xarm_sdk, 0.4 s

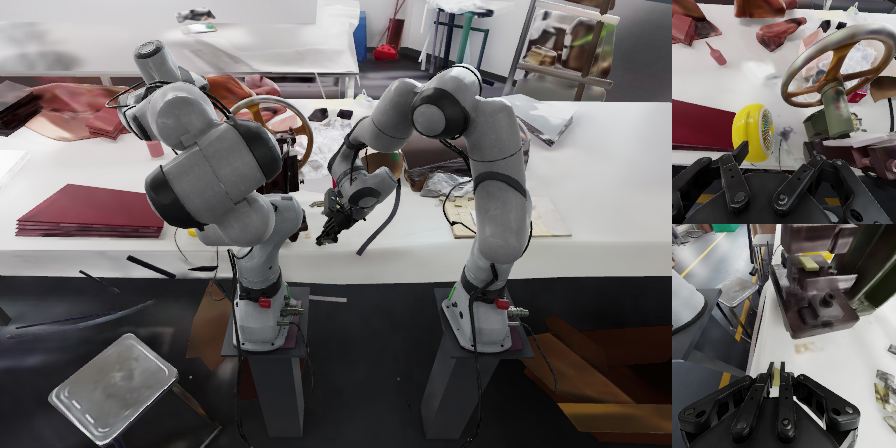R 267 156 21, -1 63 -77, 100 0 -1, 13. L 347 513 368, 45 -3 -89, 1 -100 4, 88. Camera -724 101 966, 75 0 -66, 0 -100 0
right.set_servo_cartesian([266.5, 155.9, 21.4, -179.4, -39.4, 89.6])
right.set_gripper_position(126)
left.set_servo_cartesian([346.5, 513.4, 367.7, 177.7, -26.7, 1.6])
left.set_gripper_position(844)

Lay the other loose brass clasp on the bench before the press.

right.set_servo_cartesian([263.7, 156.8, 17.4, -179.4, -39.5, 89.7])
right.set_gripper_position(2)
